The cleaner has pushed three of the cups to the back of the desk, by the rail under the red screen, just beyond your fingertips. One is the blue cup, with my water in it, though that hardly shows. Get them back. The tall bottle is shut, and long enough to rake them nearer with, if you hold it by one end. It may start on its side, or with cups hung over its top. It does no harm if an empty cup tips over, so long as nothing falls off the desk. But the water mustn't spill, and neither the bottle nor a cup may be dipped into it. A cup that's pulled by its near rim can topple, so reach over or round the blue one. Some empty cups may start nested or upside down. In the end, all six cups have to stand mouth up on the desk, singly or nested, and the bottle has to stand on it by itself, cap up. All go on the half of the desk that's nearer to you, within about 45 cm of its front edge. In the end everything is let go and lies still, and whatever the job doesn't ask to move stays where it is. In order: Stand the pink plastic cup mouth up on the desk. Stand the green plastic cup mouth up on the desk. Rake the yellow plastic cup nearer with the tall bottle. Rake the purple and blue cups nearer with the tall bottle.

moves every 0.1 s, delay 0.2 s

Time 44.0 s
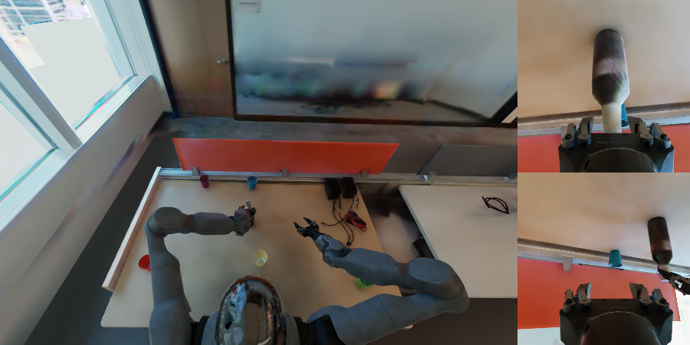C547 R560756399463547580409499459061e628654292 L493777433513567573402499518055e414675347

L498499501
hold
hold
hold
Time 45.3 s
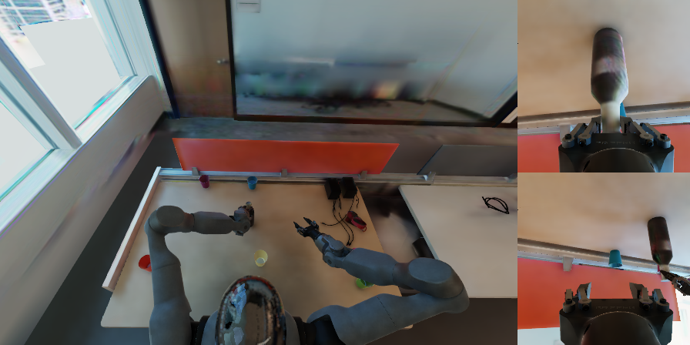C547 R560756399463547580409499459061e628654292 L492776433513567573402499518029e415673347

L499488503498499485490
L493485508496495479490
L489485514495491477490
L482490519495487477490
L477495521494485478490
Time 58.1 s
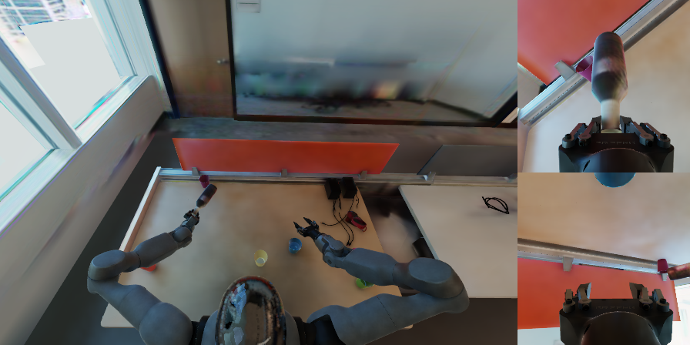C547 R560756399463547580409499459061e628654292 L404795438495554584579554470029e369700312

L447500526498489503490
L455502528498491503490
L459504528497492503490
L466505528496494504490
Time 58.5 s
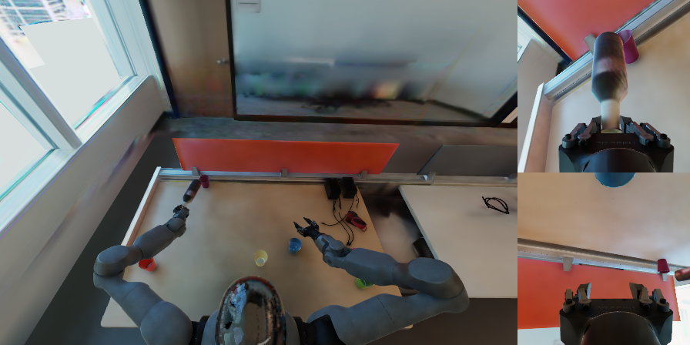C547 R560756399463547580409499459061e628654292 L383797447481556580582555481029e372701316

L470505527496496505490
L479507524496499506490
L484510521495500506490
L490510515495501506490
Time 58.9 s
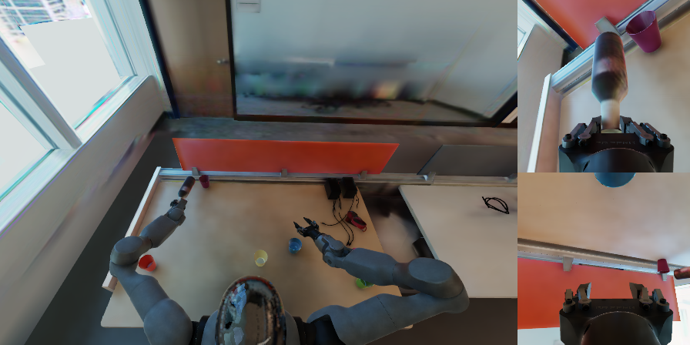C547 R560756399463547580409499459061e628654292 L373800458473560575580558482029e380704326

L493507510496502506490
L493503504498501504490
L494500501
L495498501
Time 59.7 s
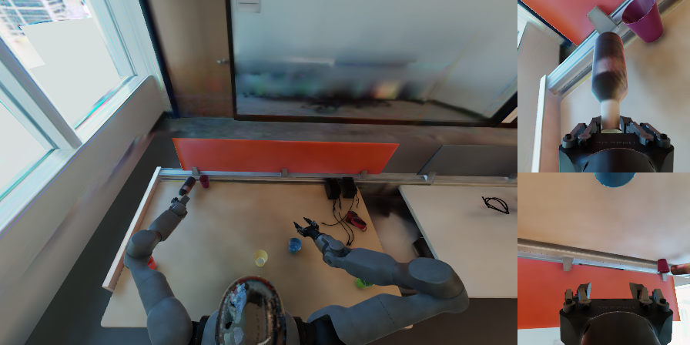C547 R560756399463547580409499459061e628654292 L371804464470563572575562477029e388706333

hold
L504505508
L510511517500501500490
L516513519
L514510517500501500490
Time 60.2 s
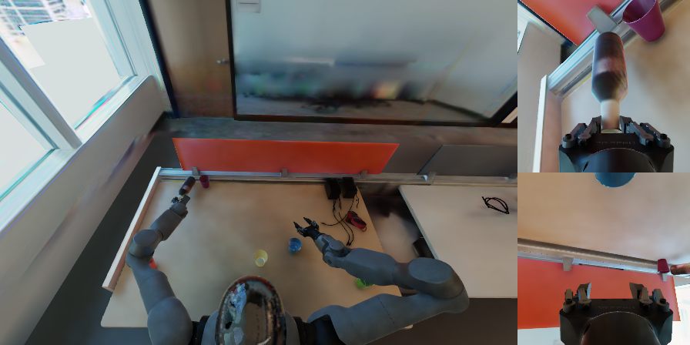C547 R560756399463547580409499459061e628654292 L372806466470563572574563476029e391708335

L510505510
L510501504
L511500501500502500490
L515501501500505500490
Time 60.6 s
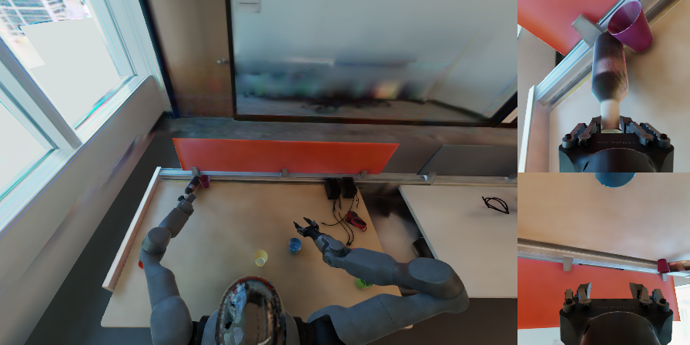C547 R560756399463547580409499459061e628654292 L379809471471563572574563475029e398712340

L518499502500506500490
L517499502500506500490
L519499504500508499490
L519500504500510499490
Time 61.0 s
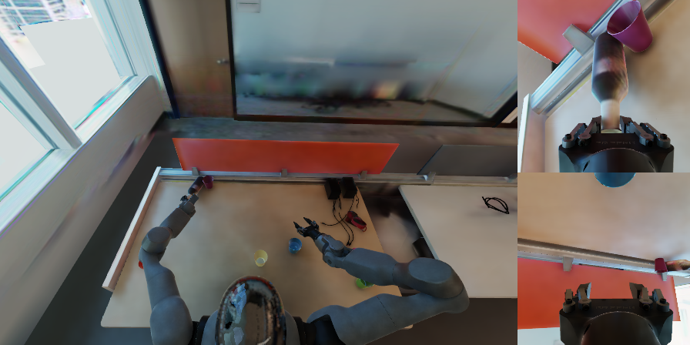C547 R560756399463547580409499459061e628654292 L385810472475563574571563470029e398711340

L518499506500512500490
L518499507500514500490
L514498512501517500490
L510498516501518500490
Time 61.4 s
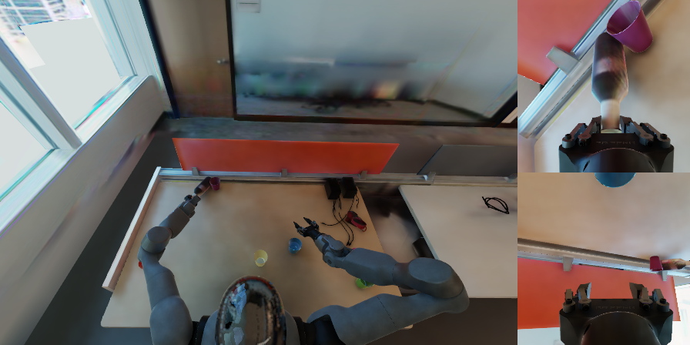C547 R560756399463547580409499459061e628654292 L393810473488563577566563458029e398711340

L510499510500516500490
L512498504500515501490
L520498499501515500490
L527500495500515500490
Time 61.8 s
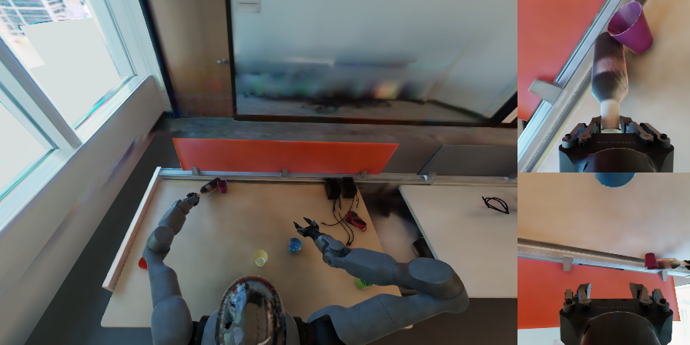C547 R560756399463547580409499459061e628654292 L401810478509563577553563443029e402713341

L529501491499515500490
L528500491500515499490
L529498490501515499490
L528499487500515500490
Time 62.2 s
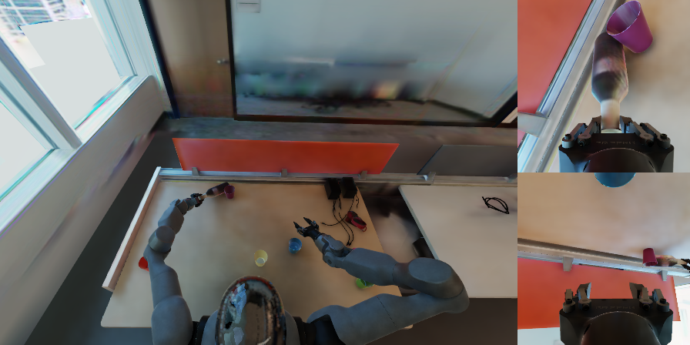C547 R560756399463547580409499459061e628654292 L412810475527563573538563432029e403714342

L533500485499516499490
L535498488500515499490
L537499487500515499490
L538500483500516499490
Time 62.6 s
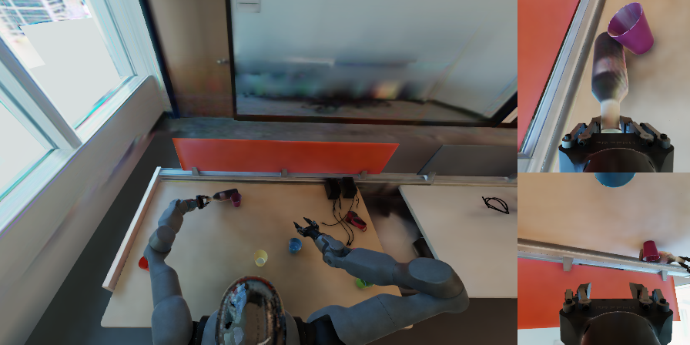C547 R560756399463547580409499459061e628654292 L425810469543563565521563425029e403714342

L535498482500516500490
L533499479500517500490
L526498472500514499490e487496494
L517499465500510499490e473488486
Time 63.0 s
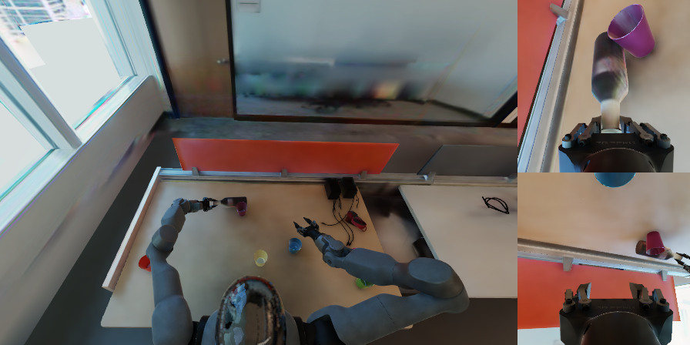C547 R560756399463547580409499459061e628654292 L439810461557563552502563422029e404713343

L510497457500505497490
L513498451500503498490
L514500444498503498490
L515500442498502497490
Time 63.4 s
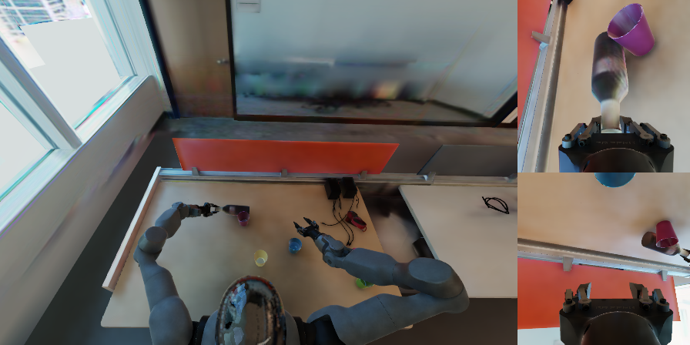C547 R560756399463547580409499459061e628654292 L442809446562563546492564424029e394707337

L512499448e468490467
L511499450e472494468
L511497457
L511496463
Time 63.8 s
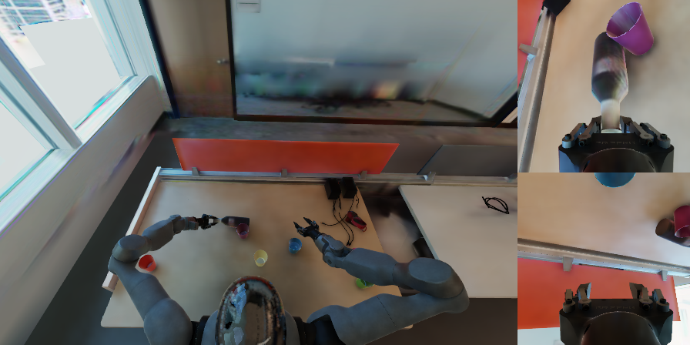C547 R560756399463547580409499459061e628654292 L443810425563563545491563423029e379700326

L509498468
L507499471
L506498477
L505497481
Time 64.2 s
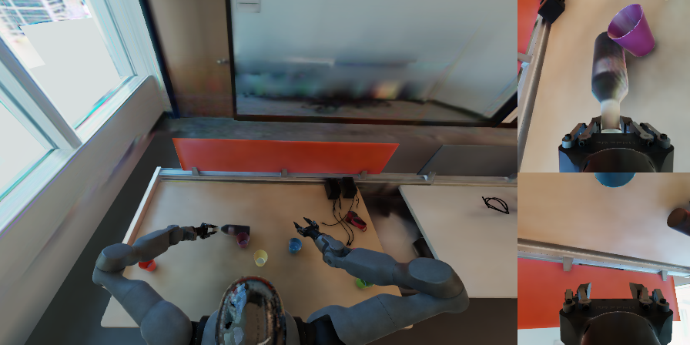C547 R560756399463547580409499459061e628654292 L444810411564563544491563423029e372698316

L504498486
L504498489
L503498494
L503498498
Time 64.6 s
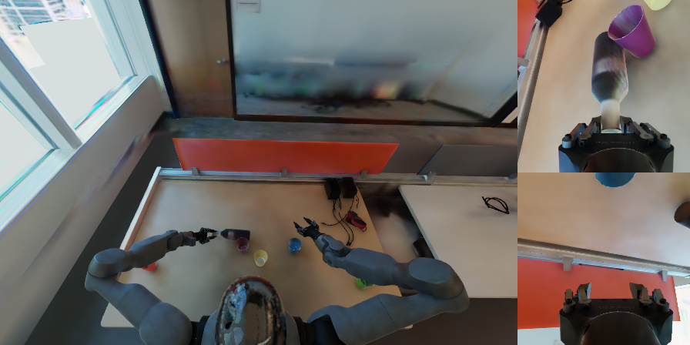C547 R560756399463547580409499459061e628654292 L444810404564563544491563423029e369697312

L503499500
L502499500
L502499499
L502499499
L502499499
hold
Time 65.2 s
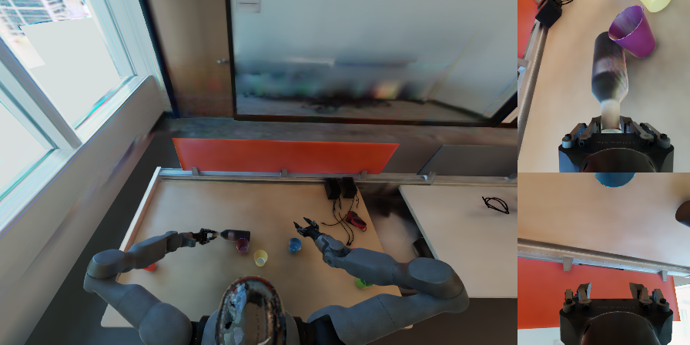C547 R560756399463547580409499459061e628654292 L445810403564563544491563423029e369697311

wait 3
L498492513501500501490
L495484526502500502490
L489469528510502510490
L483460520517503517490
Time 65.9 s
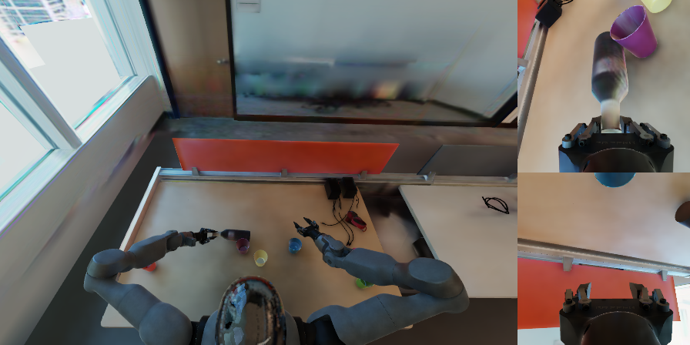C547 R560756399463547580409499459061e628654292 L445808405564563544491563423029e368696310

L483458504517505519490
L485460493515507520490
L485463487513508521490
L485465484512509522490
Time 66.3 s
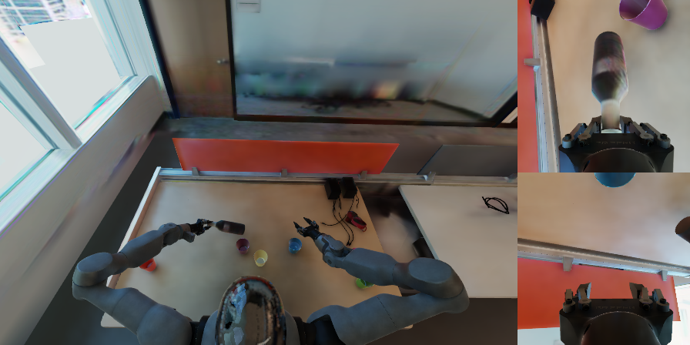C547 R560756399463547580409499459061e628654292 L436793413550566556470574440029e365691303

L486470481510510522490
L486473479509510522490
L488477478509511523490
L491479477508512523490
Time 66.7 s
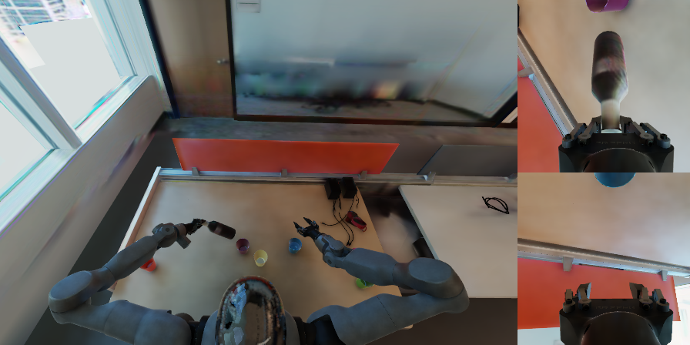C547 R560756399463547580409499459061e628654292 L427780406535570562438567459029e359690287

L493483477506511523490
L493485479507511523490
L496489480506511523490
L497494480504510523490
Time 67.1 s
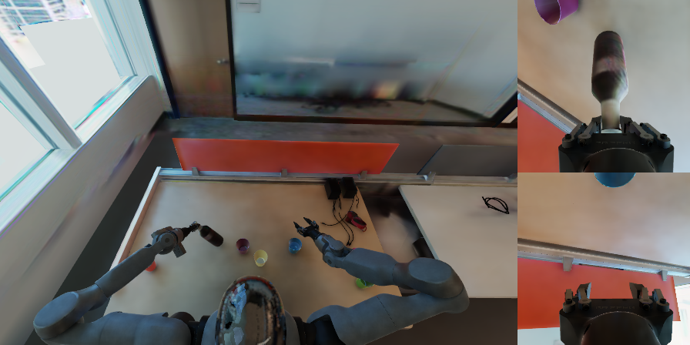C547 R560756399463547580409499459061e628654292 L421773397521573565413544478029e357694274

L499497485504510521490
L499501488503508518490
L499505491501506515490
L500506493501505513490
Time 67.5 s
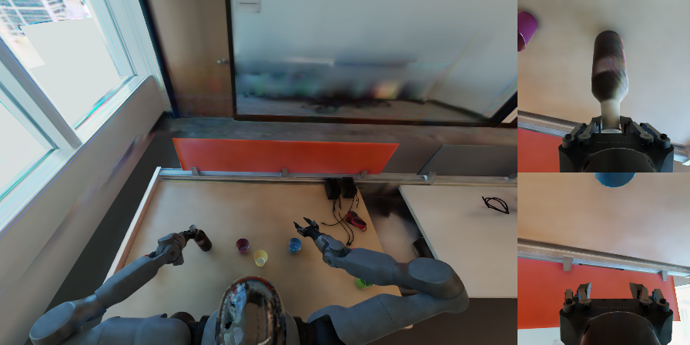C547 R560756399463547580409499459061e628654292 L419771390507573568401515495029e357697269

L499509496501503508490
L499513497500500503490
L498508499
L496502501
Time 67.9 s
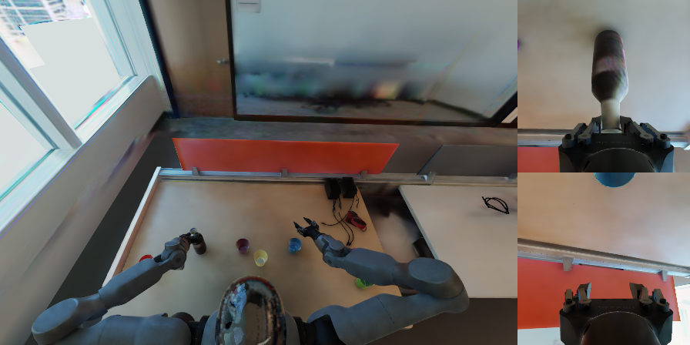C547 R560756399463547580409499459061e628654292 L420774387501572569400501501029e357696271

L496499502
L496499502
L496499502
L496500502
L498500501
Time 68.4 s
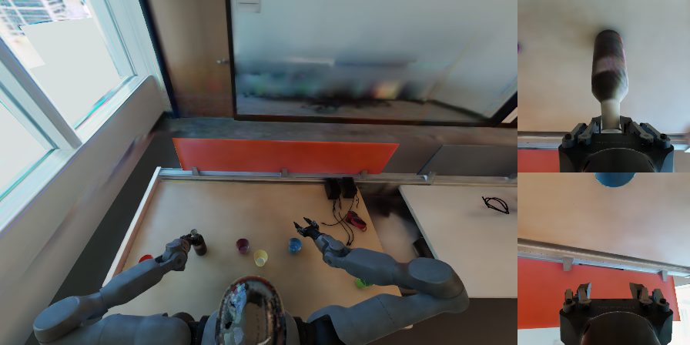C547 R560756399463547580409499459061e628654292 L420775386501573569400501500029e357695272

hold
hold
hold
L500500500501500500534
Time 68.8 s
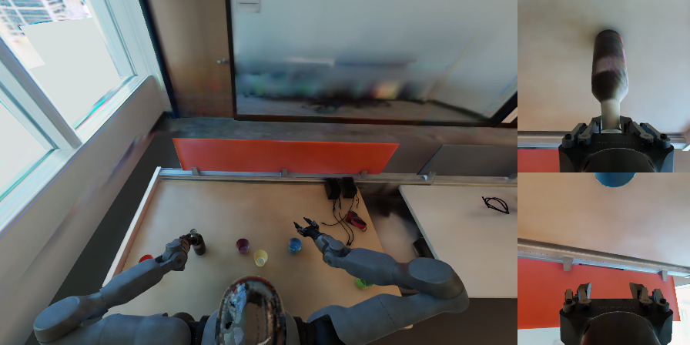C547 R560756399463547580409499459061e628654292 L419775387500572569400500500029e357695272

L500500500501500500534
L501501499499500500529
L500502498499500500510
hold
hold
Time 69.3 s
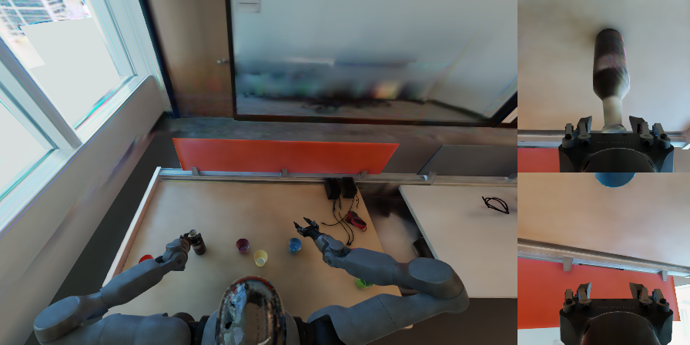C547 R560756399463547580409499459061e628654292 L419775387500572570400500500061e357695272

hold
hold
L500490499
L500479500
L501468502
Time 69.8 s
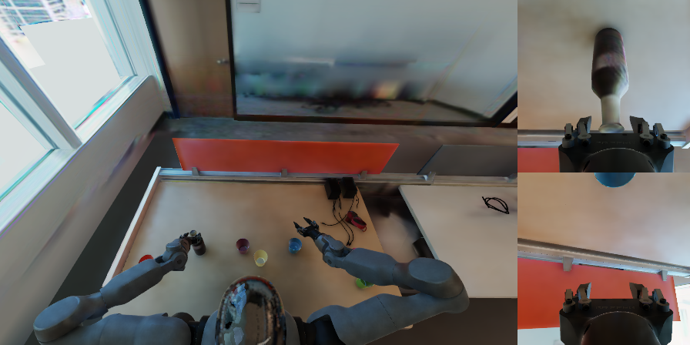C547 R560756399463547580409499459061e628654292 L419774387500572569400500500061e357695272

L501465501
L501467502
L500470502
L500476501
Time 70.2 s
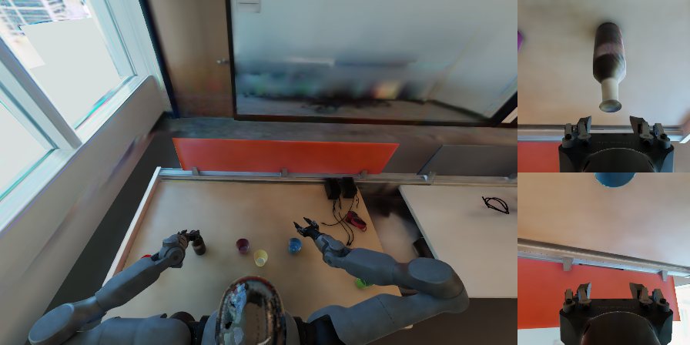C547 R560756399463547580409499459061e628654292 L419763386500572569400500500061e357697268

L500479502
L500488501
L499495501
hold
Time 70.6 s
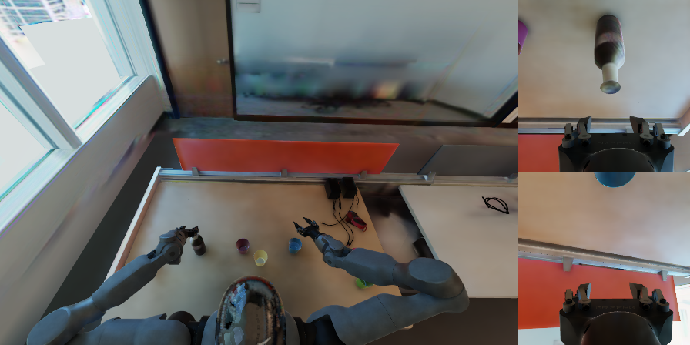C547 R560756399463547580409499459061e628654292 L419754387500572569400500500061e357698267

hold
hold
hold
hold
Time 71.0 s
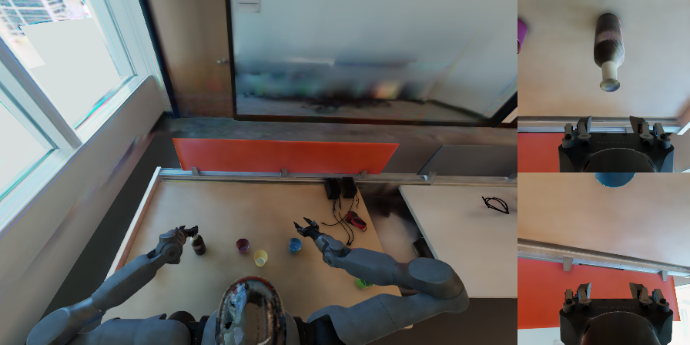C547 R560756399463547580409499459061e628654292 L419754387500572570400500500061e357698267

hold
hold
hold
hold
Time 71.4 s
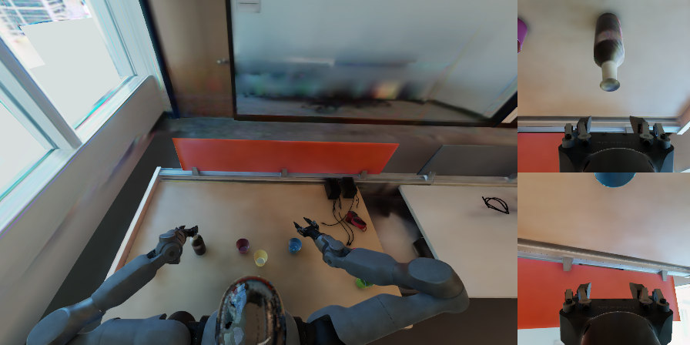C547 R560756399463547580409499459061e628654292 L419754387500572570400500500061e357698267

hold
hold
hold
hold
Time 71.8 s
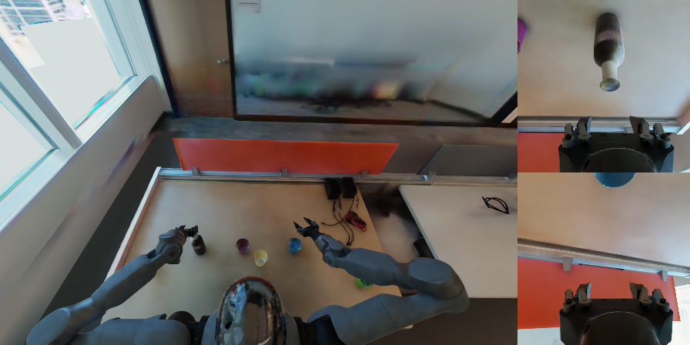C547 R560756399463547580409499459061e628654292 L419754387500572570400500500061e357698267

done
